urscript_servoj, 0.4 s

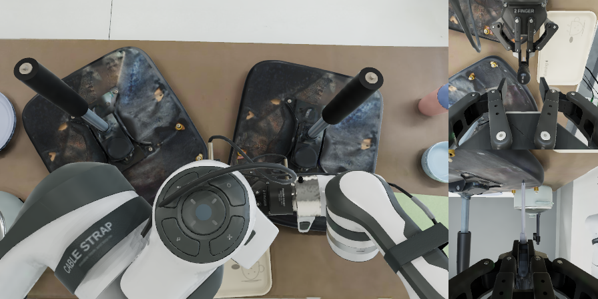R joints 6 2 17 -132 94 114 48, 436 16 208, -6 97 -24, -100 -7 0, 14. L joints -15 4 -32 -90 2 94 43, 437 24 320, 0 -1 -100, -100 -7 0, 52. Camera 450 15 874, 15 -1 -99, 1 -100 1
servoj([0.0976, 0.0285, 0.3030, -2.3123, 1.6328, 1.9954, 0.8338]) # right
rq_move(215) # right
servoj([-0.2667, 0.0757, -0.5509, -1.5660, 0.0319, 1.6402, 0.7418]) # left
rq_move(103) # left

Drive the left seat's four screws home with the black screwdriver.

servoj([0.0976, 0.0312, 0.3030, -2.3120, 1.6329, 1.9955, 0.8340]) # right
rq_move(254) # right
servoj([-0.2634, 0.0682, -0.5505, -1.6194, 0.0263, 1.6864, 0.7443]) # left
rq_move(105) # left
